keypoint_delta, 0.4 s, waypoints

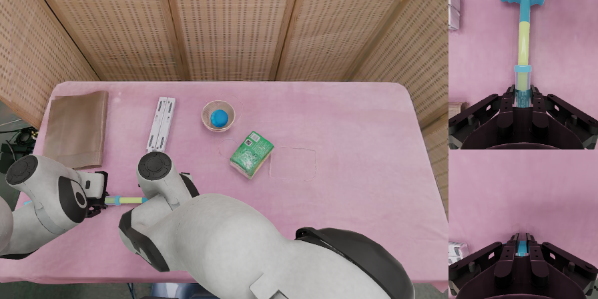R -202 837 172, -17 99 -2, 0 -2 -100, 14. L -394 836 172, 8 100 1, 4 0 -100, 27. Camera 864, -1 92 38, 100 1 0

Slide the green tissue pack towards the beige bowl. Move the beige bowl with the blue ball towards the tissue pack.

R558451507506502513506501489 L502502501502500477500501519
